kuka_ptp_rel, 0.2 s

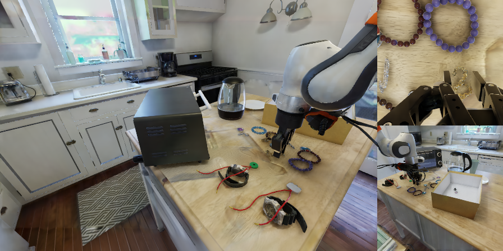R joints -14 8 8 -147 -4 155 -3, 448 -44 28, 1 0 -100, -2 100 0, 33. Camera 302 467 382, 71 -53 -47, -63 -78 -6

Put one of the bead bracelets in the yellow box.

PTP_REL {A1 -0.20, A2 -0.03, A3 0.15, A4 -0.01, A5 -0.02, A6 0.00, A7 -0.01}
GRIP(32.2)
